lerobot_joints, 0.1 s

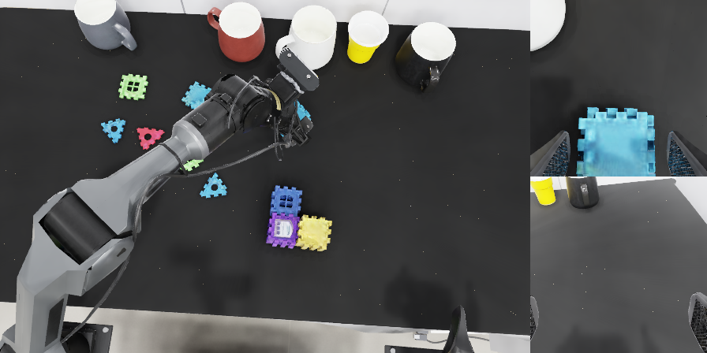R joints -4 -2 -30 -6 64 6, 97 -330 201, 89 -12 -44, -15 -99 -2, 100. L joints -39 128 -109 -4 45 12, 438 -52 60, 35 -37 -86, -73 -68 -1, 66. Camera 98 -28 798, 28 2 -96, 8 -100 0
{"right_j1.pos": -3.6, "right_j2.pos": -2.1, "right_j3.pos": -30.1, "right_j4.pos": -6.0, "right_j5.pos": 64.4, "right_j6.pos": 6.5, "right_grip.pos": 100, "left_j1.pos": -39.5, "left_j2.pos": 127.7, "left_j3.pos": -108.7, "left_j4.pos": -3.9, "left_j5.pos": 45.0, "left_j6.pos": 11.5, "left_grip.pos": 66}

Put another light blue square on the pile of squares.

{"right_j1.pos": -3.6, "right_j2.pos": -2.1, "right_j3.pos": -30.1, "right_j4.pos": -6.0, "right_j5.pos": 64.4, "right_j6.pos": 6.5, "right_grip.pos": 100, "left_j1.pos": -38.6, "left_j2.pos": 126.2, "left_j3.pos": -110.0, "left_j4.pos": -4.5, "left_j5.pos": 48.2, "left_j6.pos": 13.0, "left_grip.pos": 67}
